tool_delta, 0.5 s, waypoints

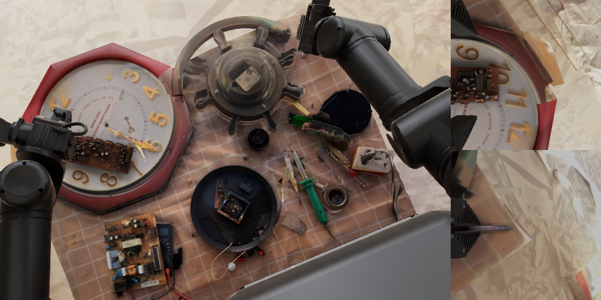R 221 968 505, 10 89 45, 98 0 -21, 7. L -381 893 174, -24 97 5, 22 0 98, 104. Camera 992, 0 98 19, 100 0 0

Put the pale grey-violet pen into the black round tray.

R500499500500500500493 L509482484500501500504
